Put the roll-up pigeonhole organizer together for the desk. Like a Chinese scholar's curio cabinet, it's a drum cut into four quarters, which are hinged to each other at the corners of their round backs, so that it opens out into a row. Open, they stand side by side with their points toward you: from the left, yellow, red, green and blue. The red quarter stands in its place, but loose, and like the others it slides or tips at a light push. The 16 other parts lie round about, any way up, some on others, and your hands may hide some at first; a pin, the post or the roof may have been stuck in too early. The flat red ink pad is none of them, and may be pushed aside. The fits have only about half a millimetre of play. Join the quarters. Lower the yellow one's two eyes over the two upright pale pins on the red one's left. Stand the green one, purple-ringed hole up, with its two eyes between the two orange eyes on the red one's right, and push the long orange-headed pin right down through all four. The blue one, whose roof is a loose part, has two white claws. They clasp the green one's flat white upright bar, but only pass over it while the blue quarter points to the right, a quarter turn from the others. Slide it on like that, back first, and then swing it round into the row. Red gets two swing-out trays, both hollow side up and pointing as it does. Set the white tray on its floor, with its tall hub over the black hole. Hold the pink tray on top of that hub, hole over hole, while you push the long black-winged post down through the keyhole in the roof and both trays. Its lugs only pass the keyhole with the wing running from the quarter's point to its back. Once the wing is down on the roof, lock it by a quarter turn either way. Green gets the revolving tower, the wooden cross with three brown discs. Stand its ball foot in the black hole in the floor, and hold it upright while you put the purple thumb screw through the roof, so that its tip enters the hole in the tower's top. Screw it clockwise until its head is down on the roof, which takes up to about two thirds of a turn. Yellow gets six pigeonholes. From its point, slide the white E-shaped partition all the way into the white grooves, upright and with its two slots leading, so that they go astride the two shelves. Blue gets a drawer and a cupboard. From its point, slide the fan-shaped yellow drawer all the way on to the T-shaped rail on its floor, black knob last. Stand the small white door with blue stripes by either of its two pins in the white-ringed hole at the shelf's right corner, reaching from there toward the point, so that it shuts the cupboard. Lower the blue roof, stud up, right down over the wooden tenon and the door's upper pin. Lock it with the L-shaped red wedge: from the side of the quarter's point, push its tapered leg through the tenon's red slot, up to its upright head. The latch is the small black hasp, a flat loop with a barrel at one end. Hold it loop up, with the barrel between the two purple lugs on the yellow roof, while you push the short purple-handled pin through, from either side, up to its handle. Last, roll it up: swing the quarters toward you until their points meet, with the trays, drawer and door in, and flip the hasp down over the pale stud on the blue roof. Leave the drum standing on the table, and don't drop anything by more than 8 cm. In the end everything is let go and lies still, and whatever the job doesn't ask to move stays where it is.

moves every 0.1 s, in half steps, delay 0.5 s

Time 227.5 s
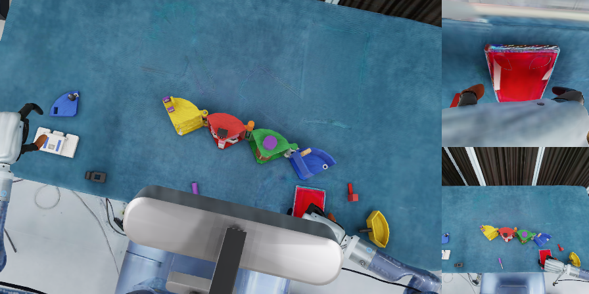C579 R557770257509586549401501515094e595682200 L395720304548580536497460592045e371649236

R495512503
R497508503
R496504501
R496502499
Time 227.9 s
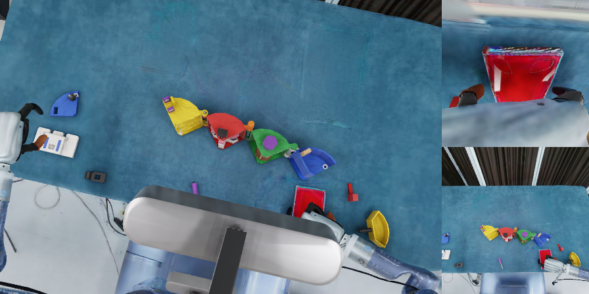C579 R558772257509586549401501515094e593685201 L395720304548580536497460592045e371649236

R496500499
R496500499
hold
hold
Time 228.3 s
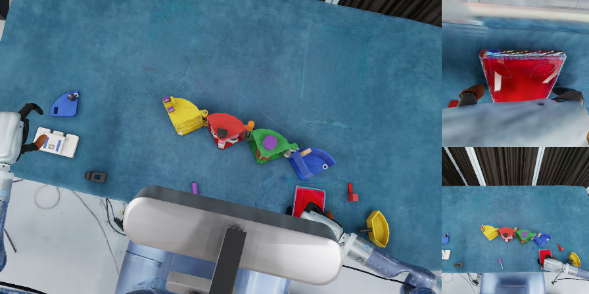C579 R558774258509586550401501515094e592687201 L395720304548580536497460592045e371649236

hold
hold
hold
hold
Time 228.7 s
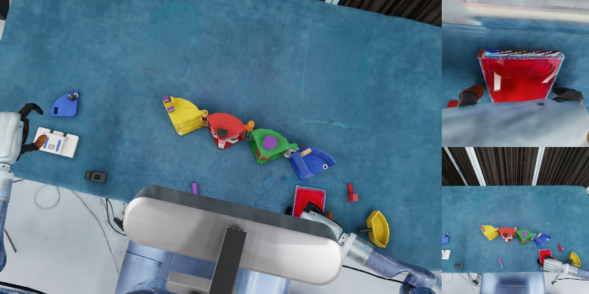C579 R557774258508586550401501515094e592687201 L395720304548580536497460592045e371649236

R500500500500500500460
R500500500500500500460
R502498498500500500460
R504498499500500500460
R502498500500500500460
R500498500500500500460
hold
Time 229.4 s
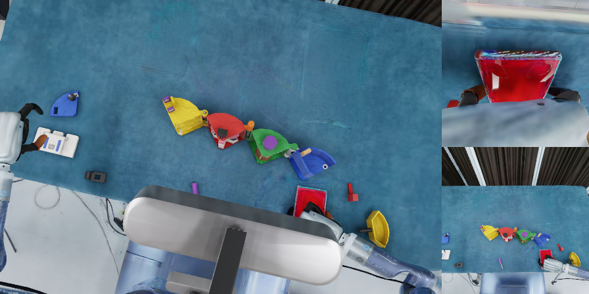C579 R557773257508587549401501515082e592687201 L395720304548580536497460592045e371649236

hold
hold
hold
R502492500
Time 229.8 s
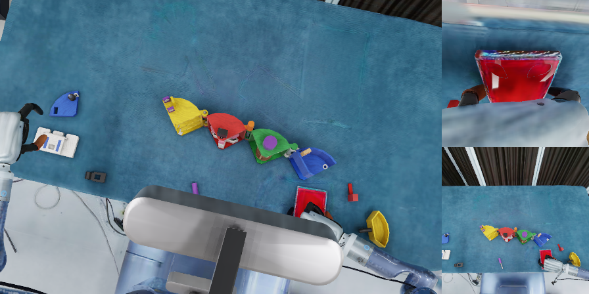C579 R557773257508587549401501515082e592686201 L395720304548580536497460592046e371649236

R500484500
R504476501500502500490
R507474503500504502490
R521460503501512504490
R529448502501518504490
R552434503502530508490
